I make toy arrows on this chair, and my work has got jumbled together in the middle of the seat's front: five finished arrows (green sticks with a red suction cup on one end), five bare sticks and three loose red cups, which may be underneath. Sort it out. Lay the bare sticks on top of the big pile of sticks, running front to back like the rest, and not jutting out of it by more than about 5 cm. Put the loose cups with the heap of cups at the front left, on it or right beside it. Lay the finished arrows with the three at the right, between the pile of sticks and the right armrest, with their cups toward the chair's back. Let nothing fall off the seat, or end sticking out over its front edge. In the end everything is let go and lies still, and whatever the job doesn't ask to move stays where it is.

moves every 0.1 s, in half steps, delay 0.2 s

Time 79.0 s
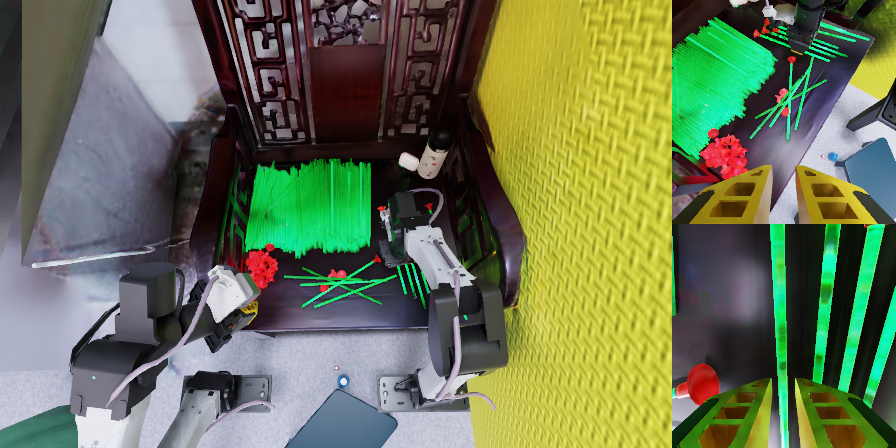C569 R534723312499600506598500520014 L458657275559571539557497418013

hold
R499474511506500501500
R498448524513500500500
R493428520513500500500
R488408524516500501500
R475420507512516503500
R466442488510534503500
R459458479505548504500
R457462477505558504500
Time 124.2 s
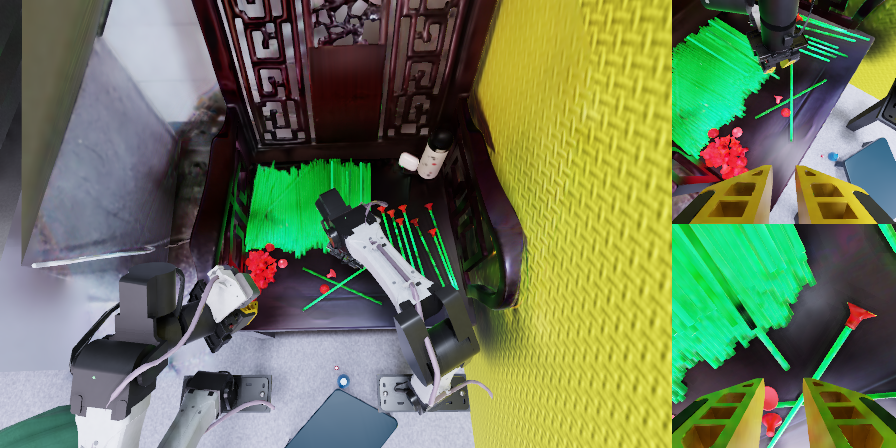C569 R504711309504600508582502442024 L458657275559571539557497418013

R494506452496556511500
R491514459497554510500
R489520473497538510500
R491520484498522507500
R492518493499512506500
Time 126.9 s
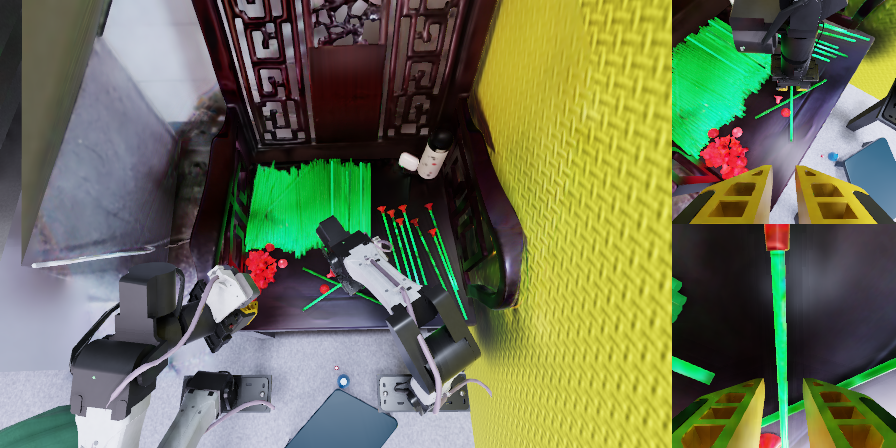C569 R504724298502600501555500416015 L458657275559571539557497418013

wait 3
R494476509505500504497
R487452520510500507497
R487434523512500506497
R485416524514500509497
R487426523513500507497
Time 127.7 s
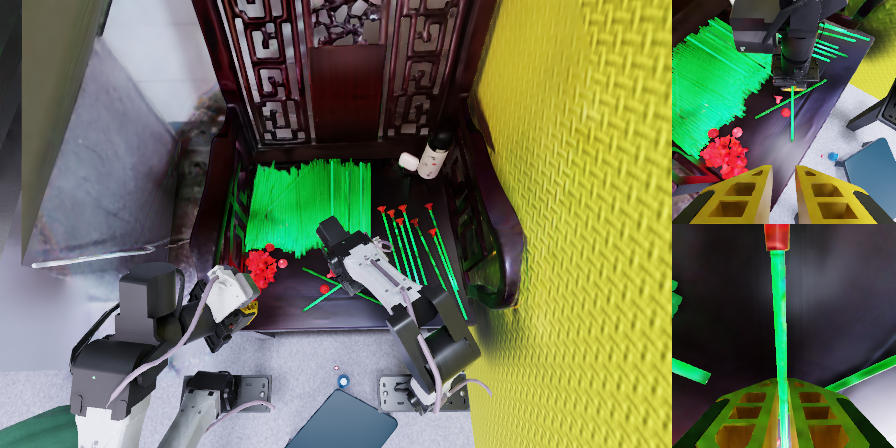C569 R504723297503600499555498416004 L458657275559571539557497418013

R492446516509500506497
R496464508504500502497
R498470507503500500497
R493470513505500504497
R491472517509500506497
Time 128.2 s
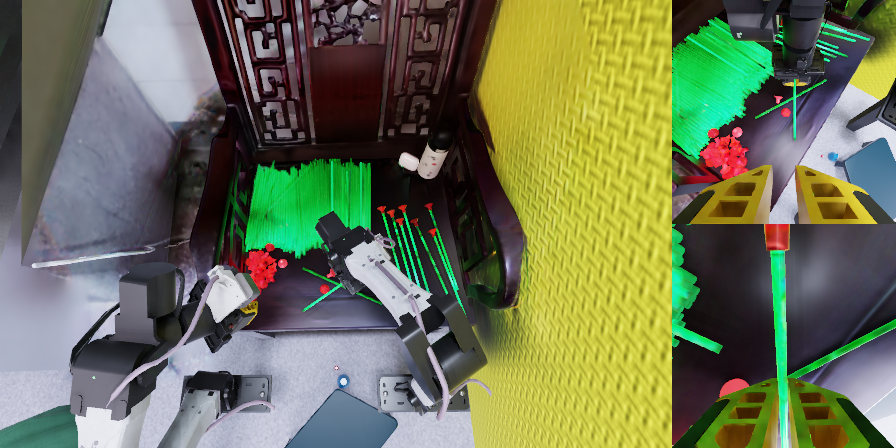C569 R505717296504600498555496417004 L458657275559571539557497418013

R489474519509500506497
R491474517509500506497
R491474517508500504497
R491474517509500506497
R492478516508500504497
R496484511505500504497
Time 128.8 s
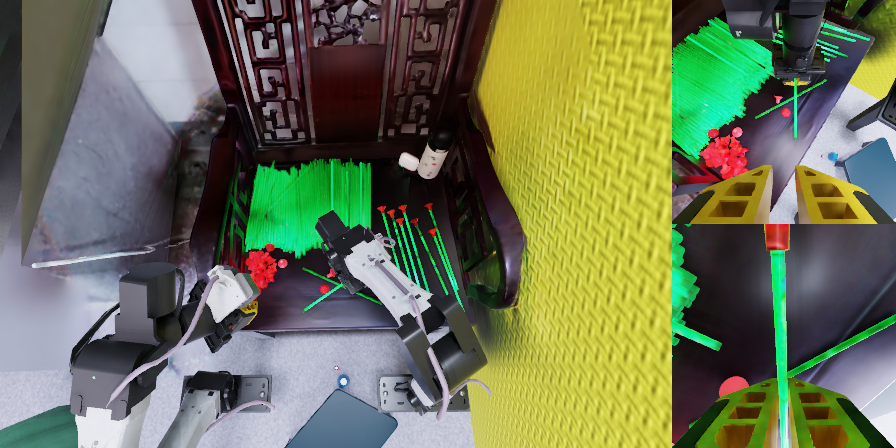C569 R504715297503600499555497417004 L458657275559571539557497418013

R498488507
R500494503
hold
hold
hold
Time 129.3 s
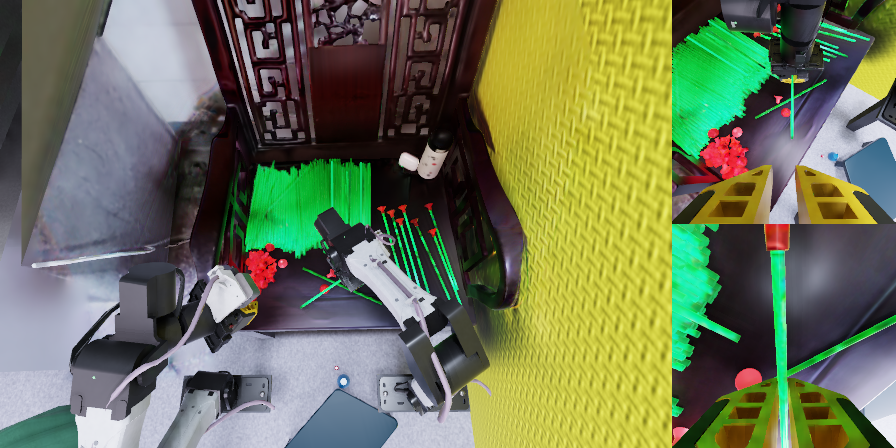C569 R503713298501600501555500416004 L458657275559571539557497418013

R517492512503492500497
R534484522507482502497
R543486527506466501497
R548492526502454499497
R543504527500444497497
R537506535500440497497
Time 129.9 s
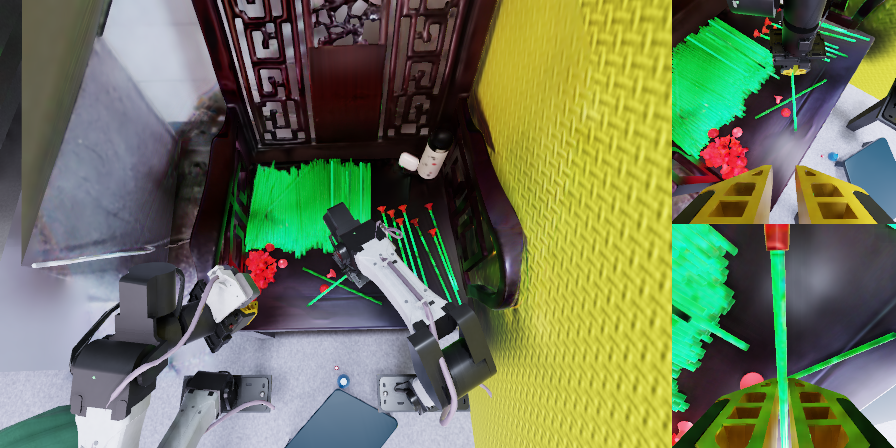C569 R508711302500600504564504423004 L458657275559571539557497418013

R539508531499438496497
R541512527496438495497
R543520520495438494497
R545524519495438494497
R543524520494436495497
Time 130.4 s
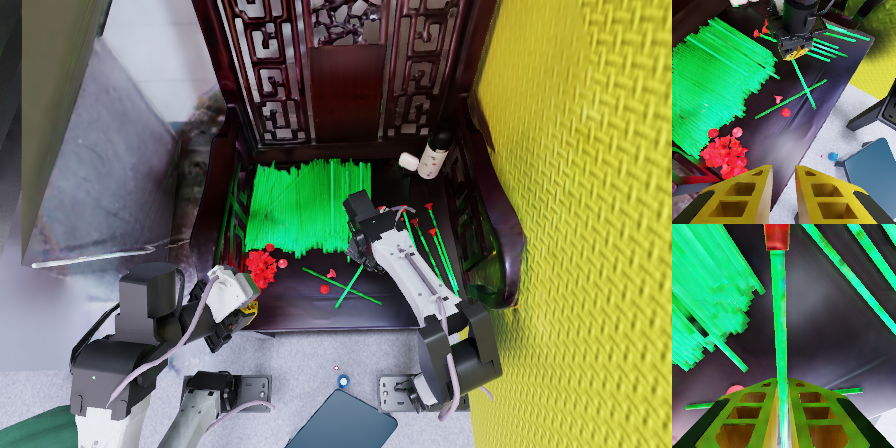C569 R515709307499600507585504447004 L458657275559571539557497418013

R541526521494436495497
R541528521495436496497
R541528521496436495497
R540532522496436495497
R537536522496436495497
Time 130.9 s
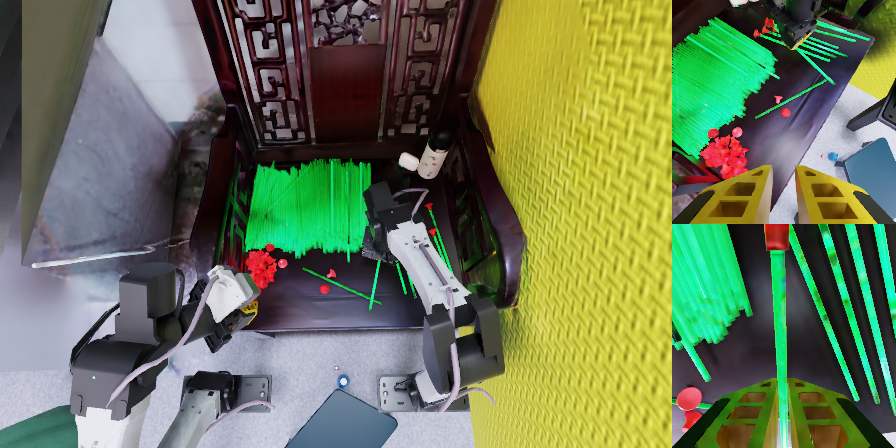C569 R525710312500600506599501484004 L458657275559571539557497418013

R531546511493448498497
R526552501490462497497
R518556491489474499497
R517558482486480498497
R510558477484486499497
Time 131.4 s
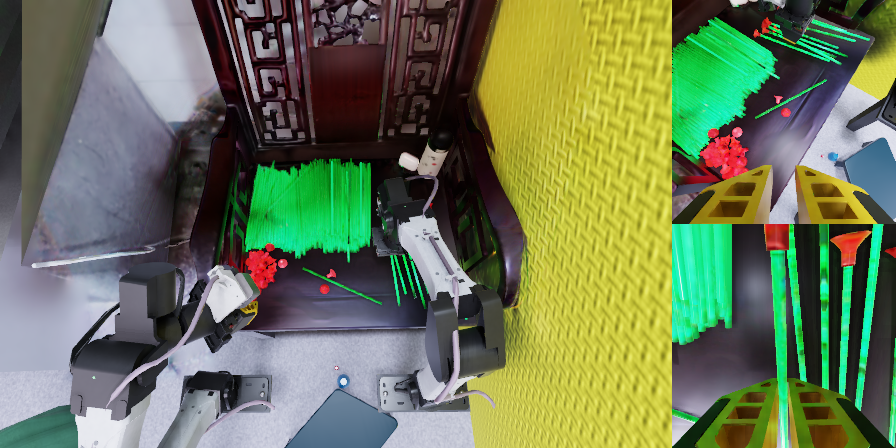C569 R529713315500600508599499512004 L458657275559571539557497418013

R505556476487490500497
R499552478487494500497
R496552475487496500497
R493552478487496500497
R495550476487496500497
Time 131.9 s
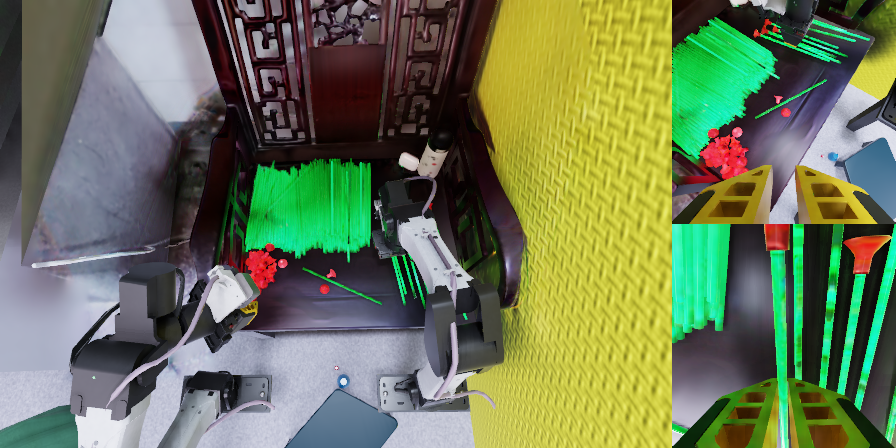C569 R530717316500600507598499519004 L458657275559571539557497418013

R496544475487496500497
R496540475487496500497
R497538477487496500497
R496538478487496500497
R496538478487498500497
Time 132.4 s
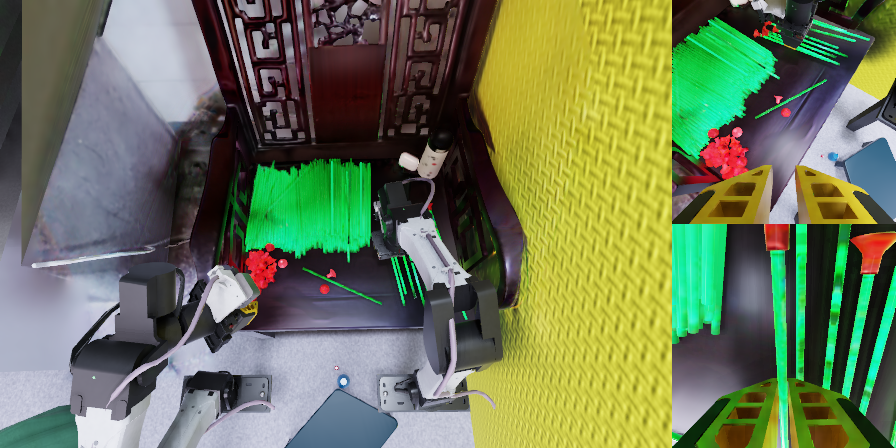C569 R530718315500600507598499519004 L458657275559571539557497418013

R497532480490498500497
R499516488
R499504496
hold
hold
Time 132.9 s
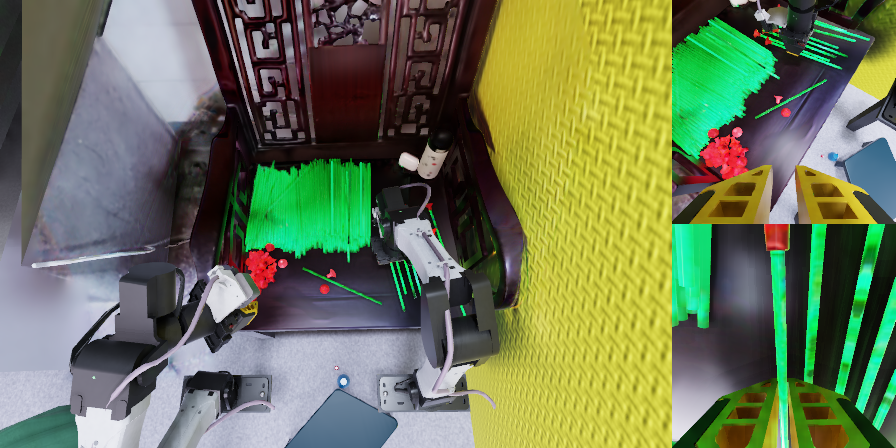C569 R530723313500600501598499520004 L458657275559571539557497418013

R500502500500500500515
R500502500500500500515
R500500500500500500511
hold
hold
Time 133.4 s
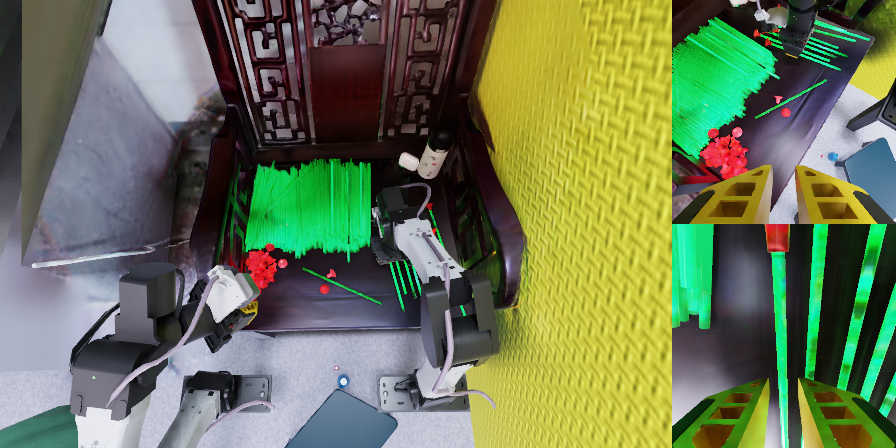C569 R529723313500600502598499520018 L458657275559571539557497418013

hold
R499474511506500501500
R495450524512500503500
R492432519512498503500
R487414520515498503500
R477424500514482505500
R469444483512468506500
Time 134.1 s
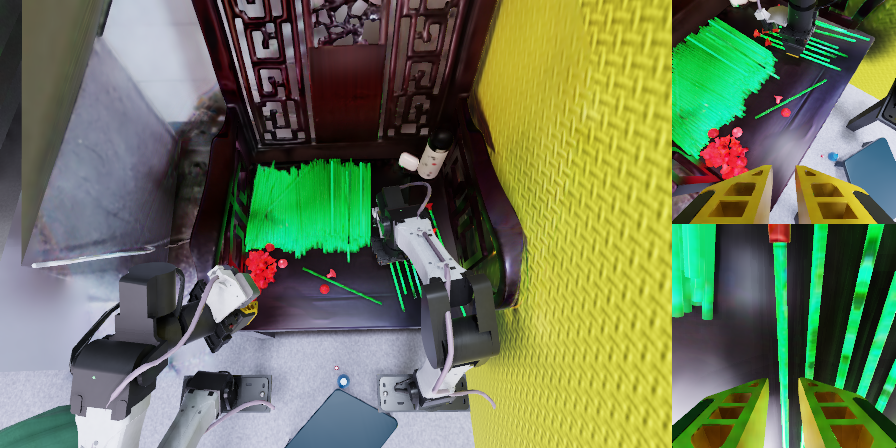C569 R529719311500600500598500521018 L458657275559571539557497418013

R463460471510456507500
R462472461508452507500
R461476462509450508500
R460476465512450509500
R460478468514450509500
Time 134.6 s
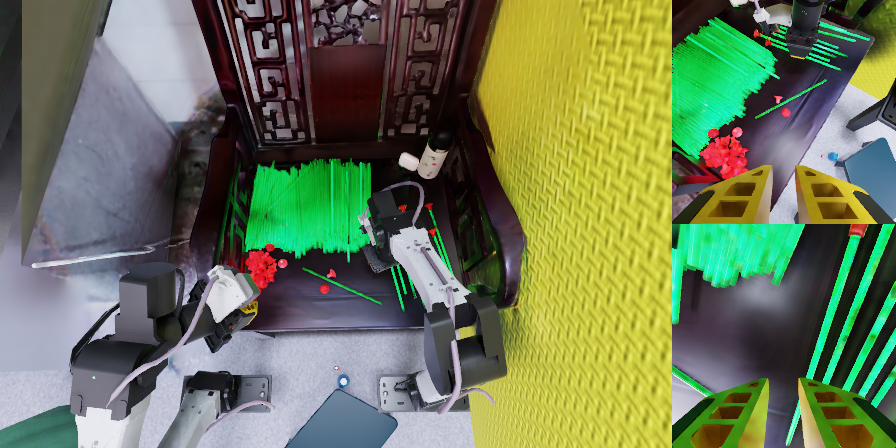C569 R522714305496600502589502545018 L458657275559571539557497418013

R457480467513450507500
R457484467513450507500
R459486466513450507500
R459490466513450507500
R459492466514450509500
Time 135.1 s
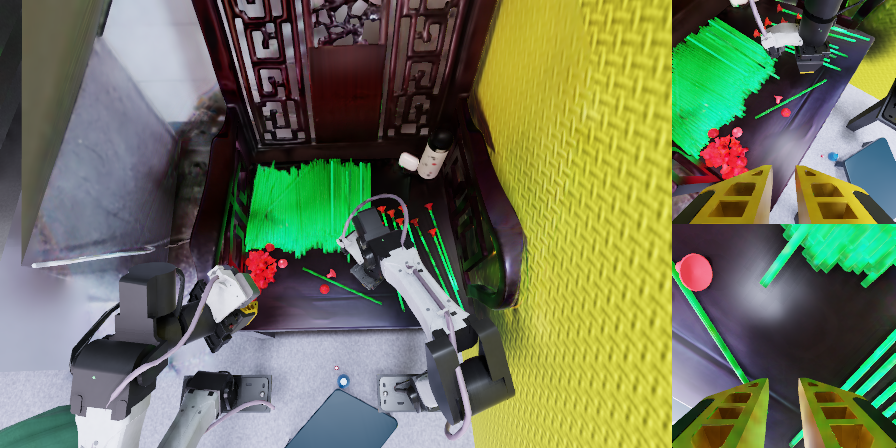C569 R514714297491599505570503572018 L458657275559571539557497418013

R461500469513452507500
R464508470513456507500
R475502481509472506500
R489508489505484504500
R496510501504494502500
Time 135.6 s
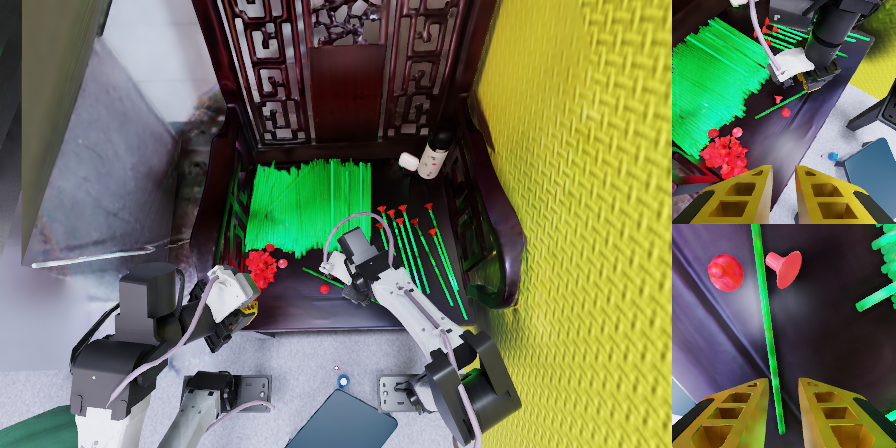C569 R507717291486599507547500588018 L458657275559571539557497418013

R499516498
R499518498498498501500
R502520496
R500518497
R499516498
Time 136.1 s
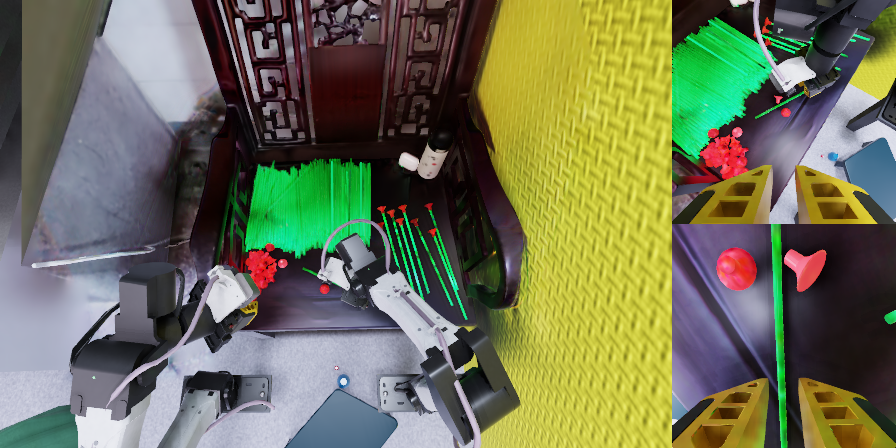C569 R506721290485599508543499590018 L458657275559571539557497418013

R500514500
R500516500
R500510500
R500504500
hold
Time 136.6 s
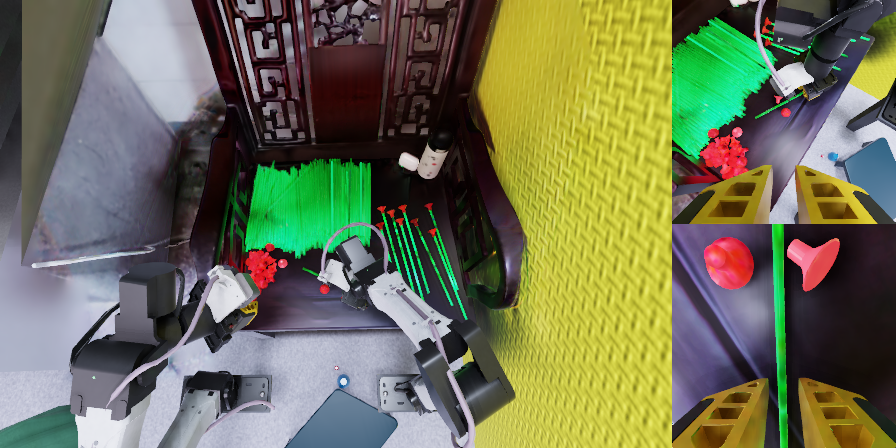C569 R506725290485599507542500591018 L458657275559571539557497418013

hold
hold
R500500500500502500482
R500500500500502500482
hold
hold
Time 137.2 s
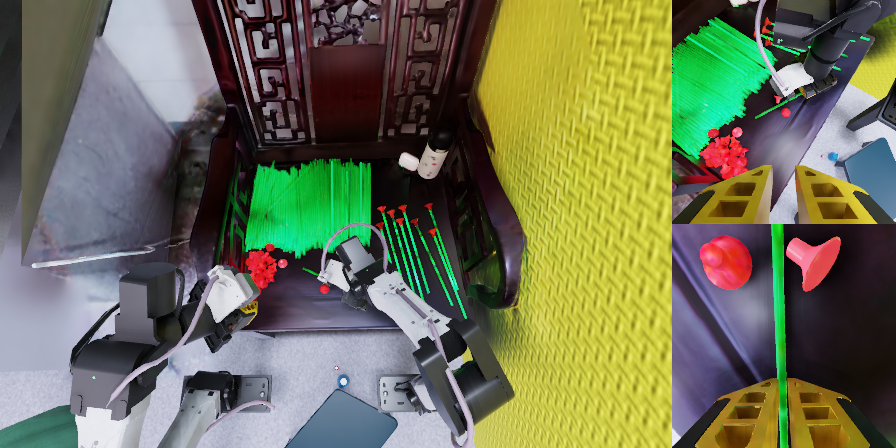C569 R506725290485599508542499591004 L458657275559571539557497418013

hold
R494476509505500504497
R489452521510500507497
R489432521510500507497
R487416525513502507497
R487428523510502507497
R492448516508502504497
R498464507502502503497
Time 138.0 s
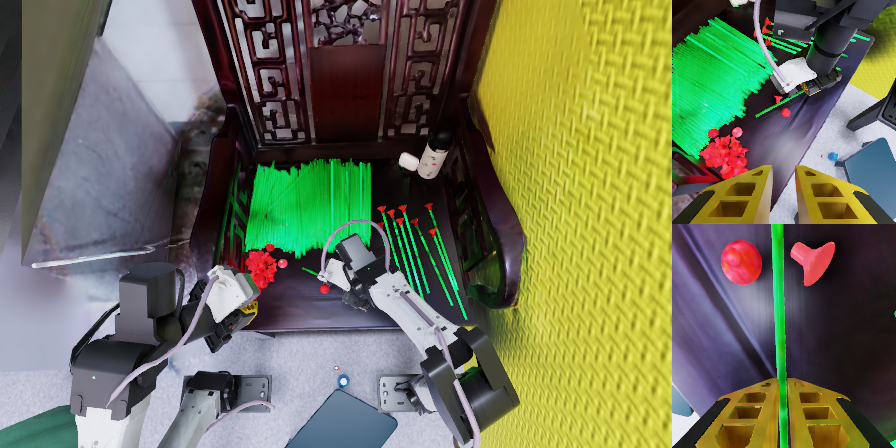C569 R506718290485599507542500591004 L458657275559571539557497418013

R496468505501502502497
R493468513505502504497
R490468520509502506497
R490470520509502506497
R490470520509502506497
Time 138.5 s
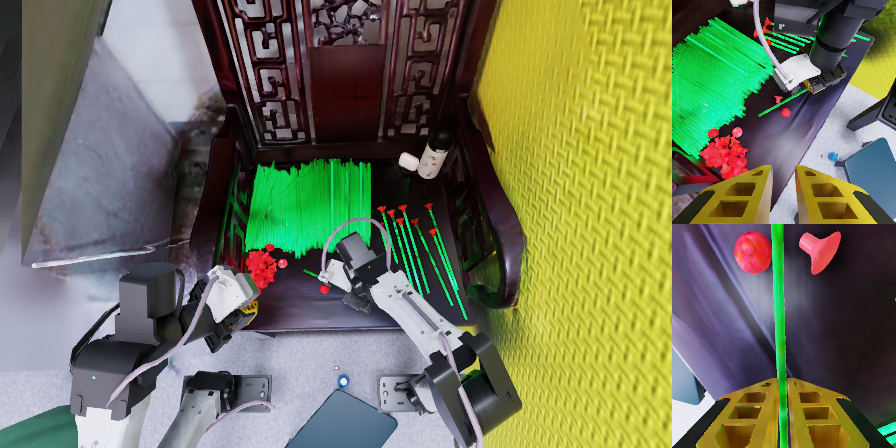C569 R507718287487599503542503591004 L458657275559571539557497418013

R490470520509502506497
R490470520509502506497
R491474517509502506497
R494484509505502504497
R498494504
hold
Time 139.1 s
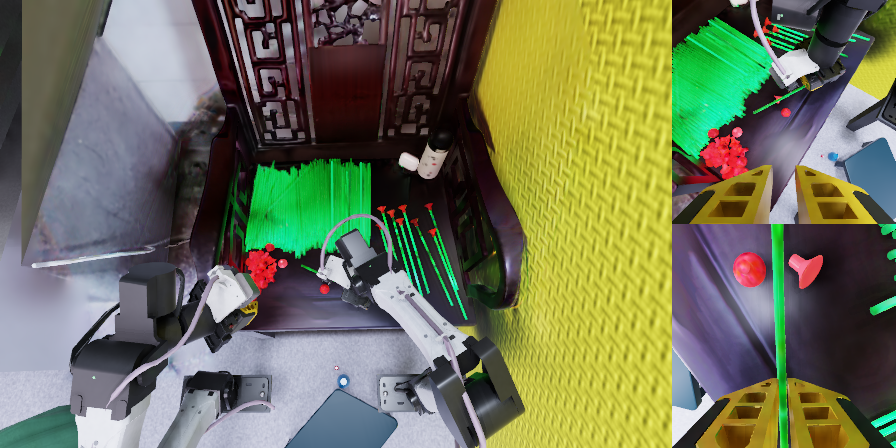C569 R506714290485599507542500591004 L458657275559571539557497418013

hold
hold
R492488516503506500497
R484476535504512502497
R478476550504524502497
R480490553499534498497
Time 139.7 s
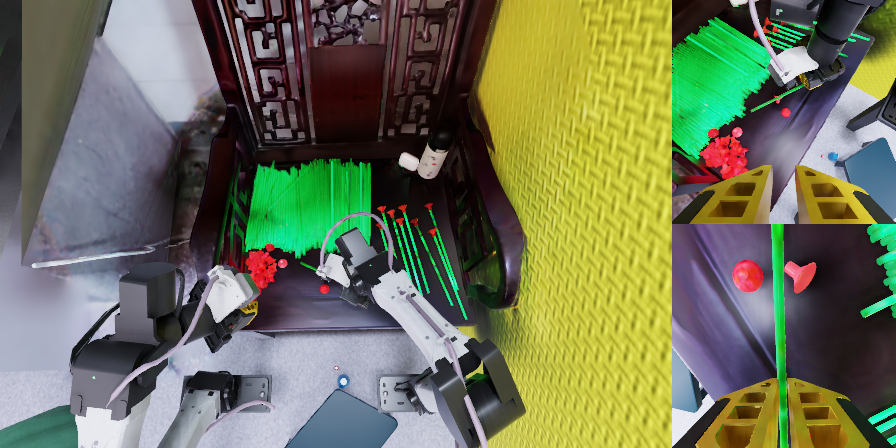C569 R504711292483598510545499589004 L458657275559571539557497418013

R483504551492544496497
R483506556491550494497
R482506562492554493497
R481506565495556494497
R484510565497556492497
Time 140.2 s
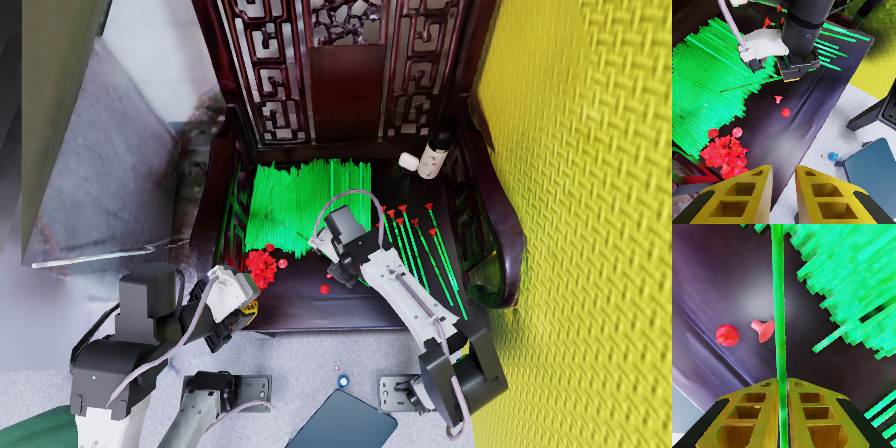C569 R499707303483598512563502577004 L458657275559571539557497418013

R483512563497556492497
R483514563497556492497
R483516563497556492497
R484518565498556494497
R484520565498556494497
